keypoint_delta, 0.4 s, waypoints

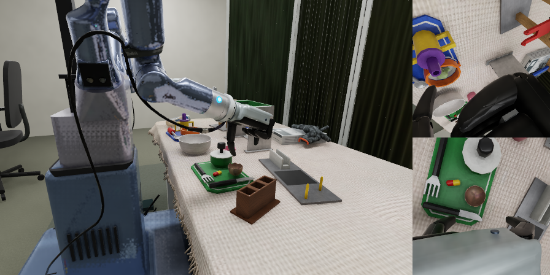R 104 187 552, 0 97 25, 80 -15 58, 75, tips -10 52 133, -10 144 140, -16 85 83, -34 84 78, -53 89 76. L -77 117 1122, 54 74 -41, 84 -45 30, 104, tips 19 35 127, 20 156 135, 23 85 77, 39 86 69, 57 92 62. Camera 286, 0 28 96, 100 0 0

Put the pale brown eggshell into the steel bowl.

R502533531481488484457516475t500505500i500495500
